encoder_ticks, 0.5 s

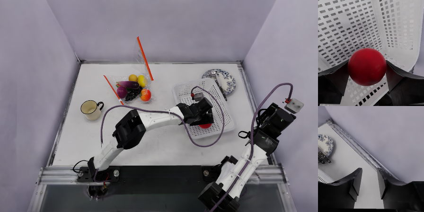R joints -45 37 42 -26 0 0, 189 -492 246, 66 -66 -35, -71 -71 0, 34. L joints -64 133 110 -27 -10 -62, 256 -235 83, 43 -50 -75, -11 -85 51, 76. Camera -170 2 944, 52 1 -86, 0 -100 -1
1533,2468,2529,1753,2050,2052,34,1317,3560,3303,1746,1935,1343,76

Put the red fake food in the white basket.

1533,2468,2529,1753,2050,2052,34,1313,3605,3293,1833,1959,1332,35
